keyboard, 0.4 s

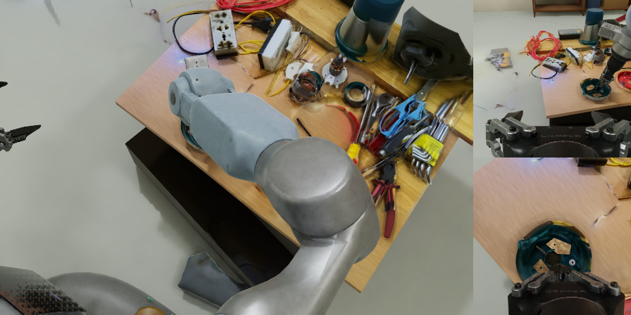R -52 1078 474, 1 97 22, 98 -5 17, 4. L -364 865 430, 61 58 53, 65 2 -76, 104. Camera 1098, 0 93 36, 100 0 0

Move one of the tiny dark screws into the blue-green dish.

R> r2 z13
